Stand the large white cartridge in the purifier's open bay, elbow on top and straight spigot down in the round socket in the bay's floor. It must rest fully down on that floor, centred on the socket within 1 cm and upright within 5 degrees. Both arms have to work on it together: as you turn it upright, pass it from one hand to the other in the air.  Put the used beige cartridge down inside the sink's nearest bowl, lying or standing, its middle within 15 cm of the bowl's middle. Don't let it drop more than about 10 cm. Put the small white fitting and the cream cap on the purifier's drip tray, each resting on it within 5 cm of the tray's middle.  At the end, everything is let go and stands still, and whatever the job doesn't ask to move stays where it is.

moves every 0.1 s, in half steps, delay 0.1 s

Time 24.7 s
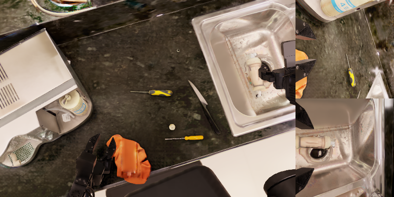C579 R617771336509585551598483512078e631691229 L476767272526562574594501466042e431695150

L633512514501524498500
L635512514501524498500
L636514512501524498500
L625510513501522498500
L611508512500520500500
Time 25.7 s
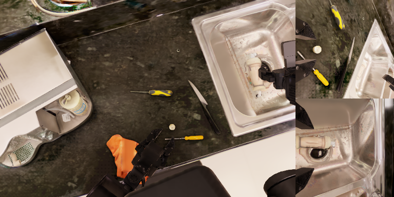C579 R617771336509585551598483512078e631691229 L521773275546563563581500441042e444711167

hold
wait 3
L504508507
L510516515
L519530528
L527538536
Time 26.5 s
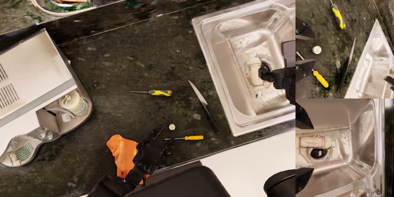C579 R617771336509585551598483512078e631691229 L521776277546563563581500441042e446712168

L525534536
L523524531
L515514523
L511508513
L506504508500502500460
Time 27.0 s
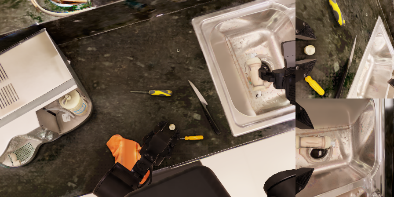C579 R617771336509585551598483512078e631691229 L526782283546563563581500441042e451716175

L505500504500502500460
L501498502500500500467
L502500501500500500481
L502500501500500500481
L502500501500500500481
L499484498
L493470496
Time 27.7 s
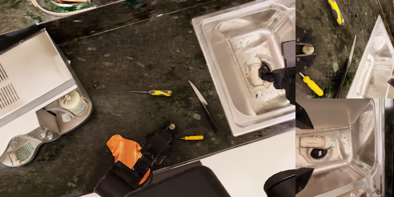C579 R617771336509585551598483512078e631691229 L527782284546563562581500441019e451715174

L467452491502492499490
L442446484502486501490
L405458474500478500490
L381470474500470500490
L361486468499466502490
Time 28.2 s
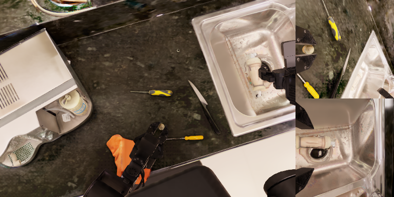C579 R617771336509585551598483512078e631691229 L513770282538562569587500451019e447712166

L362488466500464500490
L358492465500464500490
L360492466499464502490
L358492465499464502490
L360488466500466500490
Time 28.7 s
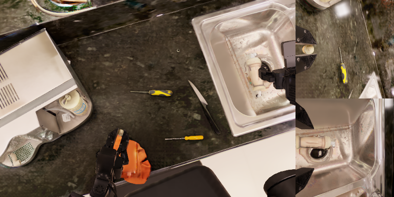C579 R617771336509585551598483512078e631691229 L478766276515560579598501481019e443701148

L360492460499462502490
L360492458499460502490e539464448
L367496447500456500490e557466451
L367498441502452501490
L370504436501452498490
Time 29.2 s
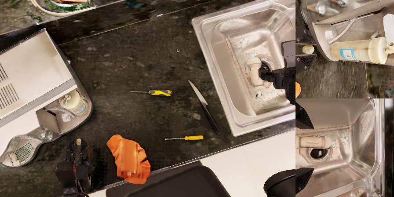C579 R617771336509585551598483512078e631691229 L440762266483558580598501521019e451692137

L370506438500452500490
L375506458502460501490
L387510475502468501490
L396512501501480502490e475524522
L408514518500488500490e458530532
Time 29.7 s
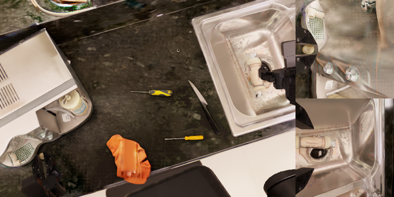C579 R617771336509585551598483512078e631691229 L412765257460558571587499550019e458692135

L429514526501494502490
L447514527501496502490
L472520519
L483516518
L492512512
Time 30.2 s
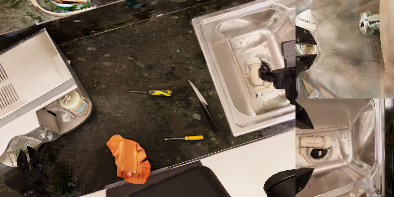C579 R617771336509585551598483512078e631691229 L401770261457558569585500553019e453697141

L495508509
L498504506502500501515e485498502
L499500502502500501515e485496500
L500500500499502502512
L501502498498500499505
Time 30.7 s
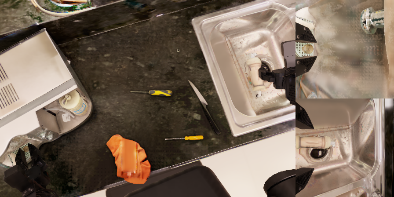C579 R617771336509585551598483512078e631691229 L400771263457557570585500553031e451698143

hold
hold
hold
L502490494
L508484488
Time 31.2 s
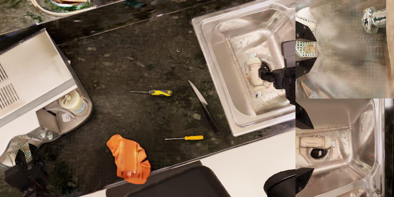C579 R617771336509585551598483512078e631691229 L400771263457557570585499553032e451697142

L517468469499500502540
L525454455500500500540
L529448446498500499538
L530448442498500499520
L525462455498500499510
